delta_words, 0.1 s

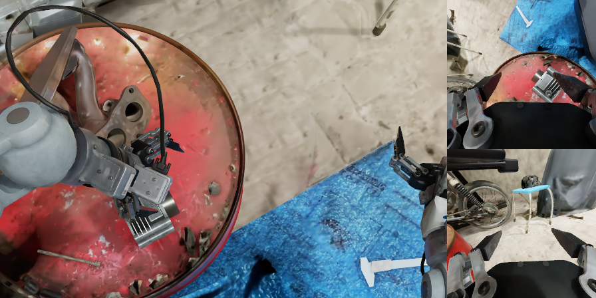R 355 975 331, 4 28 96, 100 0 -5, 101. L -86 930 226, 47 88 7, -40 28 -87, 101. Camera 1121, 0 96 29, 100 0 0

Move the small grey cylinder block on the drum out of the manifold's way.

L left 6 down 26 near 19 tipaway 2 cw 14 tipleft 10
